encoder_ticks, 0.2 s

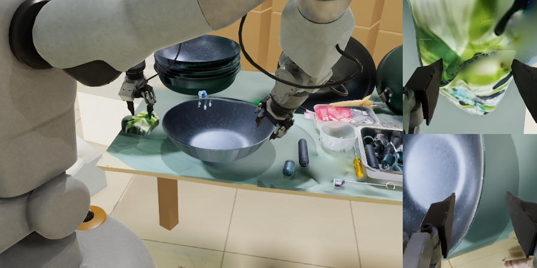R joints 77 32 -140 105 147 -20 -1, 489 -269 134, 39 43 -81, -9 -86 -50, 43. L joints 130 67 -62 -88 0 -14 37, 516 188 27, 13 3 -99, -27 96 0, 57. Camera -386 -689 674, 71 50 -50, 58 -81 1
2926,2414,454,3242,3725,1824,2036,43,3522,2809,1348,1043,2045,1892,2475,57

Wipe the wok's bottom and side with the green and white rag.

2926,2414,454,3242,3725,1824,2036,44,3520,2808,1348,1041,2042,1891,2476,45
